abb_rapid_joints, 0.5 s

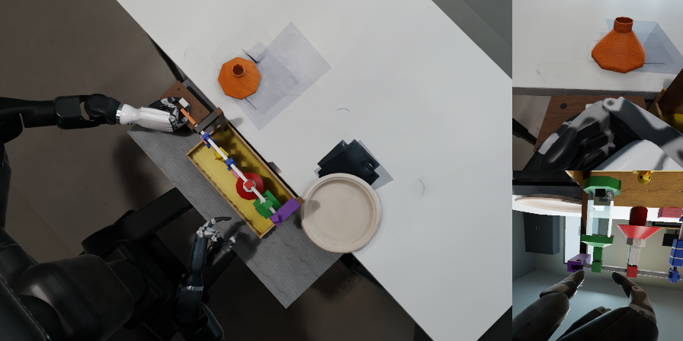R joints -28 -35 70 -36 -145 -4 40, 367 -61 123, 98 -11 -17, 10 99 -7, 33, tips -13 83 178, -16 135 188, -23 87 125, -40 84 125, -57 84 116. L joints -25 56 -50 8 116 12 25, 454 290 29, 86 10 -50, 13 -99 1, 25, tips 21 96 169, 22 147 174, 26 104 118, 46 107 114, 62 108 107. Camera 437 -63 1102, 6 8 -100, 80 -61 0
T_ROB_R: MoveAbsJ [-28.0,-34.6,69.7,-36.2,-144.6,-3.7,40.4], vmax, fine, tool0;
T_ROB_R: g_MoveTo 32.6;
T_ROB_R: Set_thumb [-12.9,83.3,178.3];
T_ROB_R: Set_index [-16.2,135.1,188.5];
T_ROB_R: Set_middle [-22.6,86.9,125.2];
T_ROB_R: Set_ring [-39.7,83.9,125.0];
T_ROB_R: Set_little [-57.3,83.7,116.4];
T_ROB_L: MoveAbsJ [-25.3,56.2,-50.0,8.5,116.2,11.6,25.0], vmax, fine, tool0;
T_ROB_L: g_MoveTo 24.8;
T_ROB_L: Set_thumb [21.1,96.2,169.3];
T_ROB_L: Set_index [22.4,146.9,174.2];
T_ROB_L: Set_middle [25.8,104.4,118.1];
T_ROB_L: Set_ring [46.3,106.8,113.8];
T_ROB_L: Set_little [61.7,108.2,107.3];

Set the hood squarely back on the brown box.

T_ROB_R: g_MoveTo 35.1;
T_ROB_R: Set_thumb [-12.5,84.0,178.2];
T_ROB_R: Set_index [-16.1,134.3,188.4];
T_ROB_L: MoveAbsJ [-24.8,55.0,-49.8,10.6,116.9,12.2,26.2], vmax, fine, tool0;
T_ROB_L: g_MoveTo 0.0;
T_ROB_L: Set_index [22.4,146.8,174.1];
